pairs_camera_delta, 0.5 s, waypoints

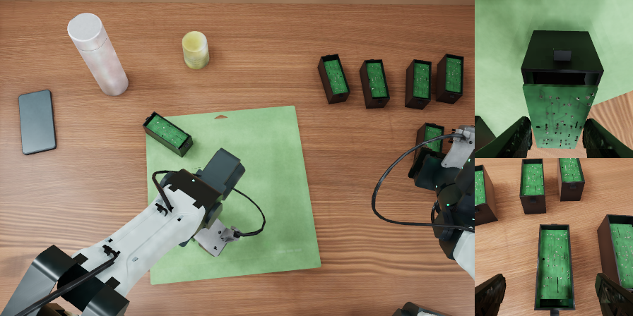R 396 -8 826, 21 -52 83, 97 24 -9, 71. L -113 109 813, -29 16 94, -56 77 -30, 34. Camera 863, 1 -35 -94

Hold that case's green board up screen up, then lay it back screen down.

R: position x=+0 y=+0 z=+0 grip=+1 | L: position x=+2 y=-2 z=+0 rotation rx=-0.2 ry=+0.7 rz=+0.0 grip=-9
